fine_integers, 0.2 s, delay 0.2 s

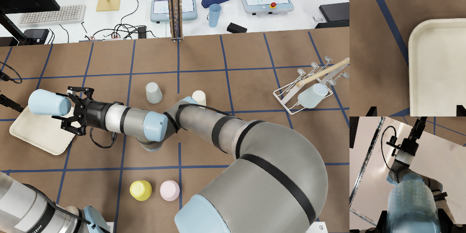R 446 339 322, 26 96 -1, -87 24 -43, 63. L 588 733 67, 0 0 -100, -40 -91 0, 87. Camera 181 -22 795, 42 4 -91, -2 -100 -5
44602,33948,32220,-12392,10411,6730,6289,58816,73330,6712,-30700,6479,-62,8729

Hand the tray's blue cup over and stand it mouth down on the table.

51643,28283,31279,-13499,11495,3966,2231,58820,73324,6712,-30692,6477,-71,8776
